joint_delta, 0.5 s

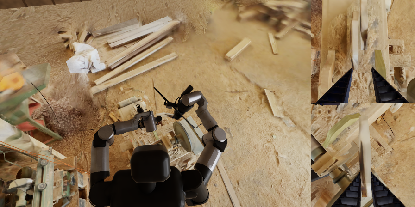R joints -78 -57 43 -66 -94 89 -136, 503 -203 124, 12 40 -91, 95 -30 -1, 20. L joints -102 29 -81 -80 69 86 -11, 488 18 76, 46 19 -87, 38 -93 0, 40. Camera -117 -41 1228, 56 -3 -83, -8 -100 -2

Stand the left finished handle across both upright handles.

R498500501500499498499480 L511531497490495484523501
